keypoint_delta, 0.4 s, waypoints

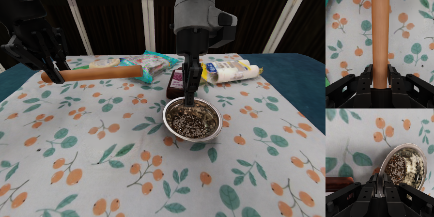R 67 222 273, -1 88 -48, 0 -48 -88, 9. L -244 156 291, 9 100 -3, -6 -2 -100, 25. Camera 270, 0 68 73, 100 1 0

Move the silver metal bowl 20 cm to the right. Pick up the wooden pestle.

R501501494505497496506507512 L529490484502502532497499482
